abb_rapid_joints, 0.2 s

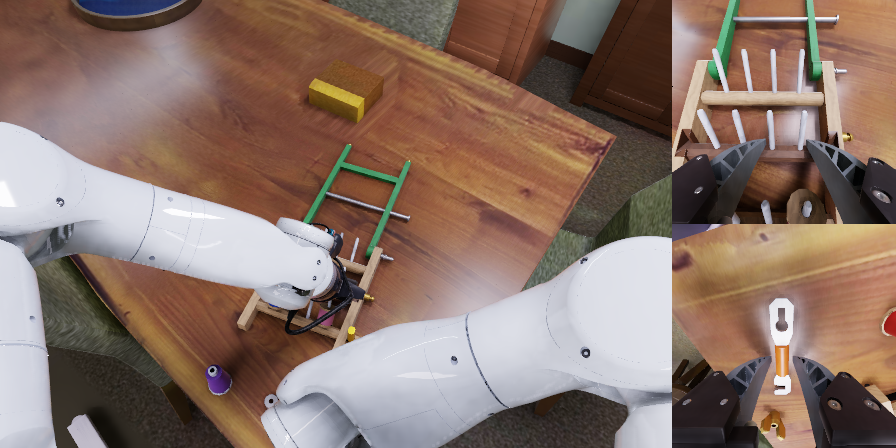R joints 11 -94 -37 -113 36 52 37, 241 29 13, 15 -11 -98, 60 80 0, 25. L joints -14 -53 46 -105 -145 7 43, 482 143 34, 42 -3 -91, -7 -100 0, 46. Camera 84 6 804, 56 18 -81, 30 -95 0
T_ROB_R: MoveAbsJ [11.0,-94.1,-37.3,-113.4,35.7,51.6,37.0], vmax, fine, tool0;
T_ROB_R: g_MoveTo 24.9;
T_ROB_L: MoveAbsJ [-13.8,-52.9,46.1,-105.1,-144.8,7.0,42.7], vmax, fine, tool0;
T_ROB_L: g_MoveTo 45.9;

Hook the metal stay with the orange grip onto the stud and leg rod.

T_ROB_R: g_MoveTo 0.0;
T_ROB_L: g_MoveTo 45.7;
